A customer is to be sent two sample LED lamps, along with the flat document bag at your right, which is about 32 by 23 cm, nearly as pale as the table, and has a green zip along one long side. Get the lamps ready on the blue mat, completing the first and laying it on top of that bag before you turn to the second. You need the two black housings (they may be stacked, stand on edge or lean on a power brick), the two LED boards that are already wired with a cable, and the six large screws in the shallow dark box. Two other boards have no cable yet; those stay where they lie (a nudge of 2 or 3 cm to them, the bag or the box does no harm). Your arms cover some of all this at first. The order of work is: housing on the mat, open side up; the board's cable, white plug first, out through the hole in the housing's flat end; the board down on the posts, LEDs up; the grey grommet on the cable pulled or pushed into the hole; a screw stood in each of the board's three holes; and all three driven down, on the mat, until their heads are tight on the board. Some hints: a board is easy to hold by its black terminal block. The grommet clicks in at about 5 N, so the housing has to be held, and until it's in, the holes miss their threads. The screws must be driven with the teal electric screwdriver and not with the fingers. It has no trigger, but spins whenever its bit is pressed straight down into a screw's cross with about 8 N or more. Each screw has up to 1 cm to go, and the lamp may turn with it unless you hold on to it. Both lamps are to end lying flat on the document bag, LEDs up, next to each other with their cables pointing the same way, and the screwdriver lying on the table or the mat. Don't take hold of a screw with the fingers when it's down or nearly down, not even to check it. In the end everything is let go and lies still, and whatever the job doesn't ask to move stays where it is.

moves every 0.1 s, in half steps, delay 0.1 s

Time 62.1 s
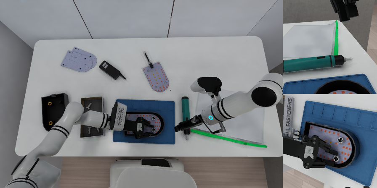C574 R527671265453587484585549520022e603583243 L504698268584552488486500401023e420628235

hold
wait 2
L476484503498498502500
L452470506494498504500
L442472505485494513500
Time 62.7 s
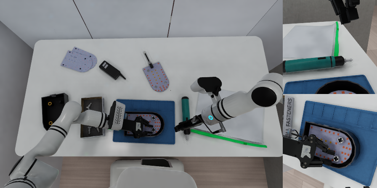C574 R527671265453587484585549520022e603583243 L501695268584553488487498401021e417627235

L450476506477488521500
L456480500477490525500
L460486500477490525500
L462488502479488525500
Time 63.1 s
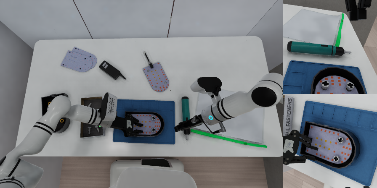C574 R527671265453587484585549520022e603583243 L491691269577562484498478402021e409623236

L462490502479486525500
L462490500479486525500
L464492502479486525500
L464494502481486527500
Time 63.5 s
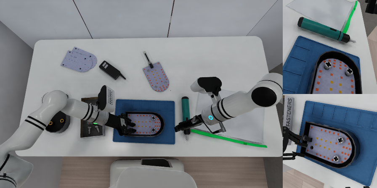C574 R527671265453587484585549520022e603583243 L484689269567572481515462409021e405618240

L462494502483486527500
L462494502483484525500
L462496502483482527500
L464496502483482527500
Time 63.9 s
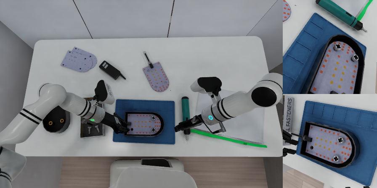C574 R527671265453587484585549520022e603583243 L476688270555581477535454419021e403613244

L464494502485482527500
L462496502487482527500
L464496502487482527500
L464498502489480529500
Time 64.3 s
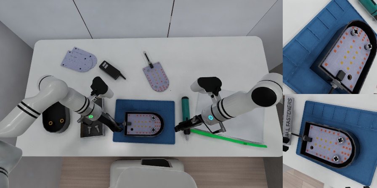C574 R527671265453587484585549520022e603583243 L468687270541587474556453432021e402609249

L464498504489480529500
L464496502491480528500
L462498504491478528500
L462498502491478528500
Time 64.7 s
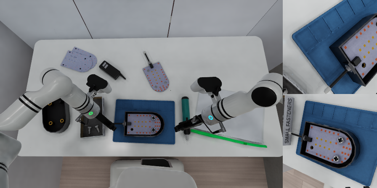C574 R527671265453587484585549520022e603583243 L461686270527592472575462447021e404605254

L462498504493478530500
L464500502495478530500
L464500502497478530500
L464500502497478530500
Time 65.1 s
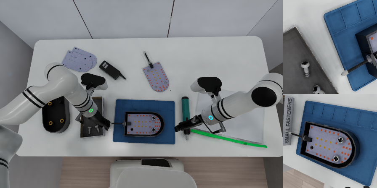C574 R527671265453587484585549520022e603583243 L453686271512595470590477464021e406602257

L466500502497478528500
L466504502499478528500
L464504500499476530500
L468506500501478528500
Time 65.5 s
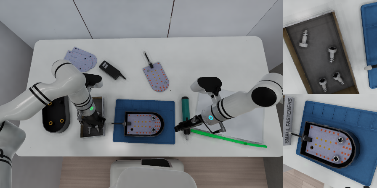C574 R527671265453587484585549520022e603583243 L445686271497595469598497481021e409601260

L474506501501484522500
L480506499501488518500
L490504500502492510500
L492504500500494508500
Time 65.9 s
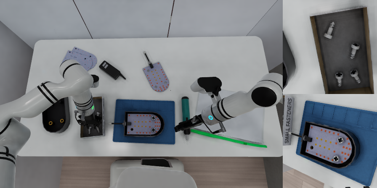C574 R527671265453587484585549520022e603583243 L440687272486594469599512493021e412601262

L488504499502492510500
L486506499501492512500
L488506499501492512500
L488506501501490512500
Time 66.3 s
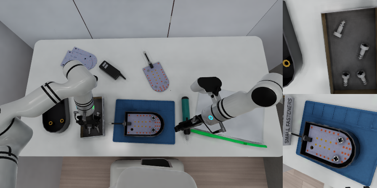C574 R527671265453587484585549520022e603583243 L438688272481593469598520500021e414601263

L492504500502496506500
L496502498
hold
hold
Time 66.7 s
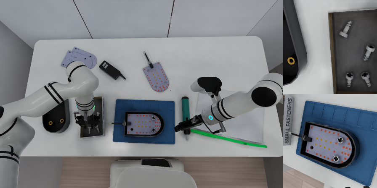C574 R527671265453587484585549520022e603583243 L437688272479593469597523502021e415602263

hold
L489526512
L485544521
L489534514
L494530502
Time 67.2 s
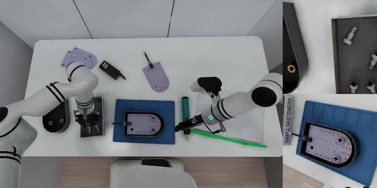C574 R527671265453587484585549520022e603583243 L434693274478593469597523502021e416603263

L494534500
L494532494
L496526492
L496522492
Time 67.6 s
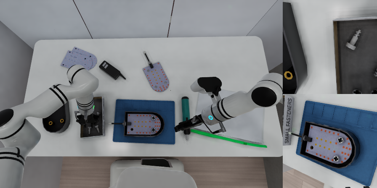C574 R527671265453587484585549520022e603583243 L433699275478593470597523503021e417605262

L496518492
L498516494
L498514494
L498514494
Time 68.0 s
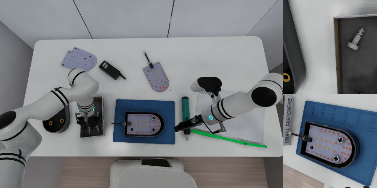C574 R527671265453587484585549520022e603583243 L432703274478593470597523503021e417607261

L498514494
L498510494
L500506496
hold
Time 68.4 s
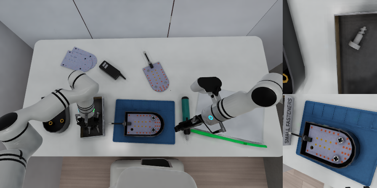C574 R527671265453587484585549520022e603583243 L432705273479593469597523503021e417608260

hold
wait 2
L500500500500500502489
L500500500500500502489
L502500500500500500493
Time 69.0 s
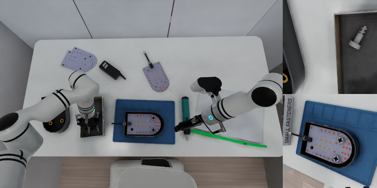C574 R527671265453587484585549520022e603583243 L432705272478593469597524503016e418608260

L500500500500500500494
L500500500500500500494
L500500500500500500494
L500500500500500500504
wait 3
L508470510
L515440519
L529428521512506491500
L537428512523510485500
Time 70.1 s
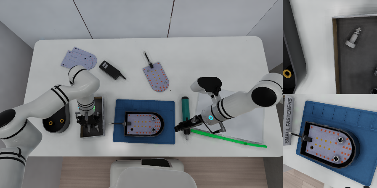C574 R527671265453587484585549520022e603583243 L434698275479593471597523503016e416605261

L536444498527514481500
L536460496531516479500
L538472494531516481500
L540478494531516481500
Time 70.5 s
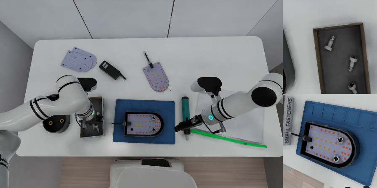C574 R527671265453587484585549520022e603583243 L443687275490599492599510497016e405603256

L544492502531516481500
L544502506531516483500
L547514514531516483500
L553524519529516483500e491546442
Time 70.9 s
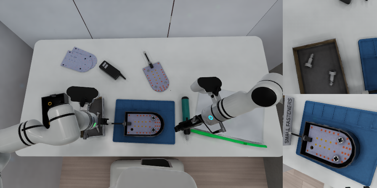C574 R527671265453587484585549520022e603583243 L451686278502599517599500487016e399606247

L552530510529514483500e495552428
L552530498529512483500
L549528480529512485500
L545524472531514485500
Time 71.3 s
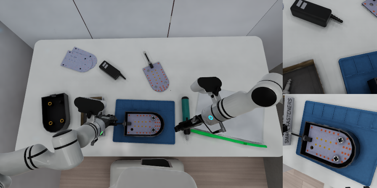C574 R527671265453587484585549520022e603583243 L461690283515591540597495475016e397615233

L544510460529512485500
L538498458529510487500e504520364
L536478458531510487500e509506356
L530466455531508487500
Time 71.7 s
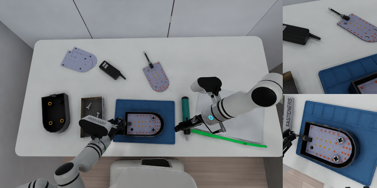C574 R527671265453587484585549520022e603583243 L470689278528576559593494464016e397619210

L530468461531508489500
L530480463530508491500
L529508471526506491500e593484360
L517528481516504495500e587496404
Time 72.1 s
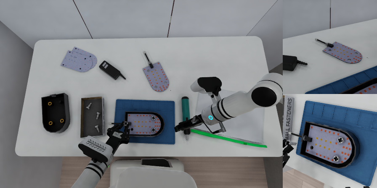C574 R527671265453587484585549520022e603583243 L477681273538555574590498456016e403617185

L505536480
L510524490508502500500
L514516497512502499500e474518549
L508518496510506502500
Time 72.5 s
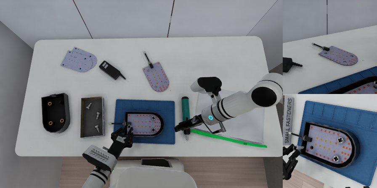C574 R527671265453587484585549520022e603583243 L480686270540549578590498456016e411617177

L502516500
L500516500
L502514500
L504514500
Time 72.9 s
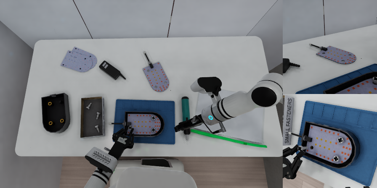C574 R527671265453587484585549520022e603583243 L480690270541547578589499454016e408620183

L504514502
L502508502
hold
hold
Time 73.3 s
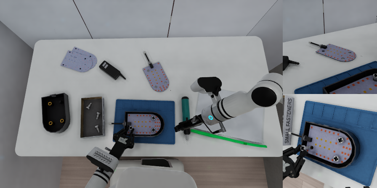C574 R527671265453587484585549520022e603583243 L480692270541547578589500454016e408621185

hold
L502504496
L500510492
L500514494
L500514500
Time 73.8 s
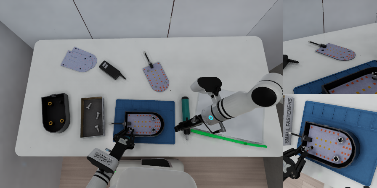C574 R527671265453587484585549520022e603583243 L481693269541547578589499454016e408621186

L502508502
L502508500
L502508500
L500512502
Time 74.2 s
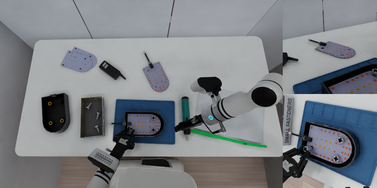C574 R527671265453587484585549520022e603583243 L481695269541546579589500454016e409622187

L500514502
L502512500
L502506498
hold
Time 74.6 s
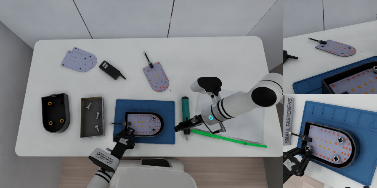C574 R527671265453587484585549520022e603583243 L481697270541546579589500454016e409623188

hold
hold
R514516501495506486528 L500500498500502500514
R530532503489512469528 L500500498500502500506
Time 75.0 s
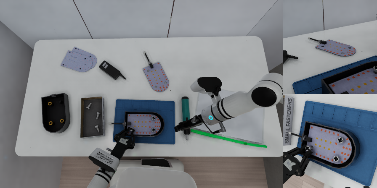C574 R527672265455588484586548518027e602583245 L481697269541546579589500454017e409623188

R534536504490510463518 L489490485500504504500
R532536505492510466500 L481480471498506506500
R532536503492510466500 L481484485491514512500
R534538504492510464500 L488492507489524518500
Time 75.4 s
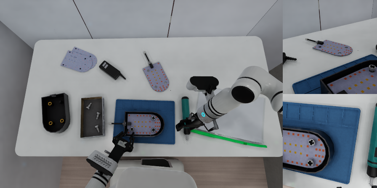C574 R534679266476595481596526506049e595582253 L479695266543549576586503449022e407620186

R534538506494512464500 L491492524491526516500
R520522503497506478500 L497492514492514508500
R520522501497506478500 L505484516492510502500
R516516503499506484500 L504496510492510506500e397490637
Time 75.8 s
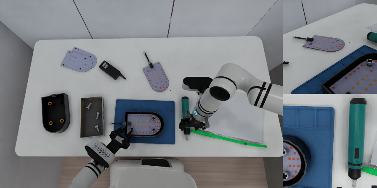C574 R540686267495597478600505498049e586582260 L478694269549557566576508436022e408618180

R506506500 L489504518489516516500e325472736
L495496526493532522500e293448809
L492488542495542524500e307424851
L485486553495546528500e338396877
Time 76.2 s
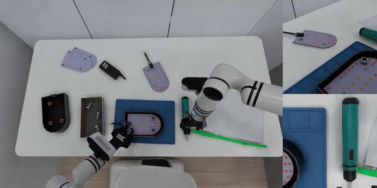C574 R541687267499597478600501497049e583583261 L480695269553564555570504429022e405618187

L481484561499548528500e388368871
L490484550501544520500e453350822
L494494534495538514500e497342778
L490494540495536514500e530338750
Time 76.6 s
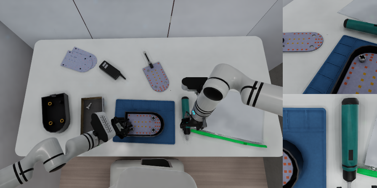C574 R541687267499597478600500497049e583583261 L479693276557574535545507411022e390607225

L490492544497536512500e558344713
L490490548499536512500e576364670
L492488542504522508500e558418595
L498484542504520504500e534462540
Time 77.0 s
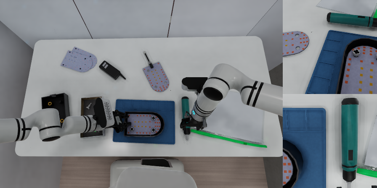C574 R541687267499597478600500497049e583583261 L477693281558580517523504403022e399585259

L499494522496522504500e525482523
L502486542504528506500e490506494
L517486527502522500500e410542450
L512496511492518500500e359560435
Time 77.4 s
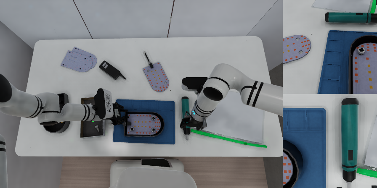C574 R541687267499597478600500497049e583583261 L476692285557581511511506401022e424572274

L501498516488518499500e351562439
L505496518486524499500e341564442
L503496518480524499500e324564444
L503496514478518499500e304564443
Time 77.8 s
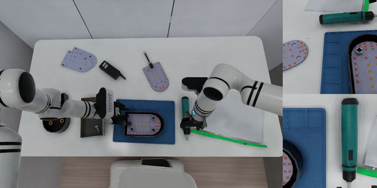C574 R541687267499597478600500497049e583583261 L477692287557582509502510401022e435571276

L501496514476514499500e294562442
L501496516476514499500e294562442
L499498514476514499500e294562442
L499498514476514501500e294562442
L499498512476514501500e292564442
L499498512476514501500e292564442
L499498512476514501500e292564442
L499498512476514501500e292564442
L499498512476514501500e292564442
L499498512476514501500e292564442
L499498512476514501500e292564442
L499498512476514501500e292564442
L499498512476514501500e292564442
L499498512476514501500e292564442
L499498512476514501500e292564442
L499498512476514501500e292564442
L499498512476514501500e292564442
L499498512476514501500e292564442
L499498512476514501500e292564442
L499498512476514501500e292564442
L499498512476514501500e292564442
L499498512476514501500e292564442
L499498512476514501500e292564442
L499498512476514501500e292564442
R499520522 L500500500500500500494
R500542544 L500500500500500500494
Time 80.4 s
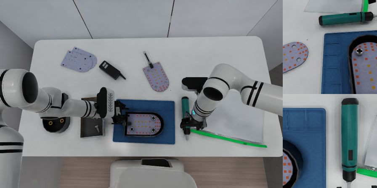C574 R541688268499597478600500497049e583584261 L477692287557582509501511401021e436571276

R500536536
R501536530498506500500 L508510502
R497524518 L508510502
R498508508 L504506496
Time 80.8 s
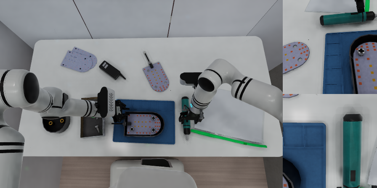C574 R542695275499597477600500497049e578588263 L478692288557582510501511401016e436572276

L500502496
L500502496
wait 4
R500520510
R499534518
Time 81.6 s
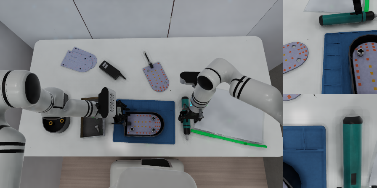C574 R542696276499597477600500496049e577590263 L478693287557582510501511401016e436572276

R501530516
R502526508
R500526502
R502526498
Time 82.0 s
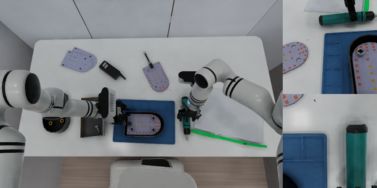C574 R541702279499597477600501496049e573594263 L478693287557582510501511401016e436572276

R504518498
R504514498
R502516496
R502518494
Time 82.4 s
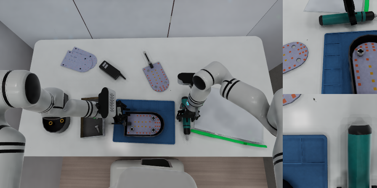C574 R541705278499597477600500496049e571596263 L478693287557582510501511401016e436572276

R502516496
R502516496
R504510496
R504506498
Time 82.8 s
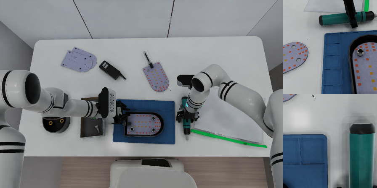C574 R541708278499597477600500496049e571597262 L478693287557582510501511401016e436572276

hold
hold
hold
hold
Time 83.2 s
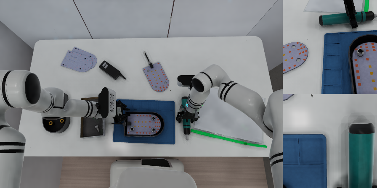C574 R541708278499597477600500496049e571598262 L478693287557582510501511401016e436572276

R500502498500500500460
R500500498500500500460
R500500498500500500463
R500500500500500500469
